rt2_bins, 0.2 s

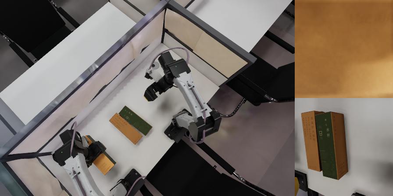R 211 -228 217, 24 48 -84, -1 -87 -50, 94. L 214 188 160, -20 1 -98, -2 -100 0, 66. Camera 75 -30 1009, 17 -19 -97, -74 -67 0

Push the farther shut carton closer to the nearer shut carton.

0 128 128 128 128 128 128 0 126 105 127 127 130 129 84
